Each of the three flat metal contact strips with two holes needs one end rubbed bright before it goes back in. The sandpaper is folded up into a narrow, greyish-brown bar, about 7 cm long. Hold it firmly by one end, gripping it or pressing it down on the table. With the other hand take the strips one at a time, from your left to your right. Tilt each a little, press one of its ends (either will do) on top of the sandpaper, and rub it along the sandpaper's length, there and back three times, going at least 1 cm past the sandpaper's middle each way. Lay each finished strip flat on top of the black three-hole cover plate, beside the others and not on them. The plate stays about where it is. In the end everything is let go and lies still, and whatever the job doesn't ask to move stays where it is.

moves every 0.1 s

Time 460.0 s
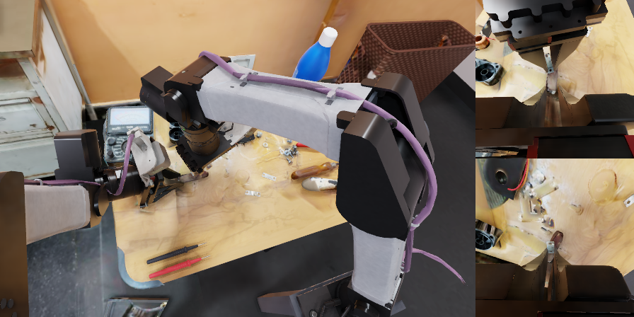C560 R500633316518597514561500421009 L492634310588526540541500409019

R523495512502499498491 L501503500
R523494512502499498491 L501503500
R522495512 L501503500
R522494511 L501503500
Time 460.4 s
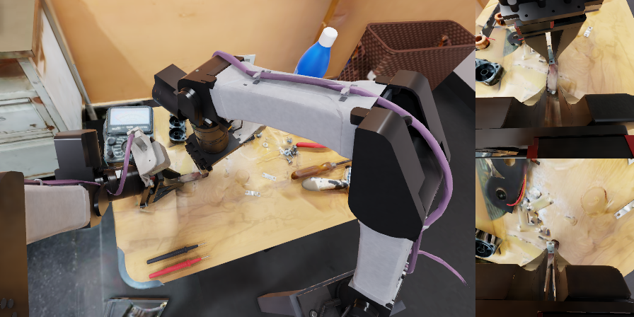C560 R504633317518597514561500421009 L492634310588526540541500409019

R515505501499499496491 L501503500
R508515491495499495491 L501503500
R504514491495499496491 L501503500
R504513493496499497491 L501503500
R504513493496499497491 L501503500
R505513493496499496491 L501503500
R505513492495499496491 L501503500
R504513493496499496491 L501503500
R504513493496499497491 L501503500
R504513493496499497491 L501503500
R495504493497499501491 L501503500
R487495492497499504491 L501503500
R481495489497499504491 L501503500
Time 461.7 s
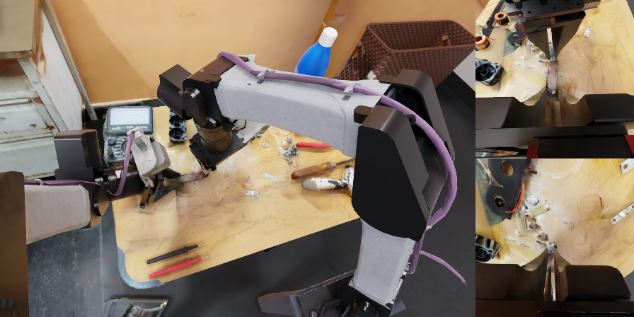C560 R505633318519597514561500421009 L492634310588526540541500409019

R475496487497499505491 L501503500
R473497487497499505491 L501503500
R476498489496500504491 L501503500
R479498492497501503491 L501503500
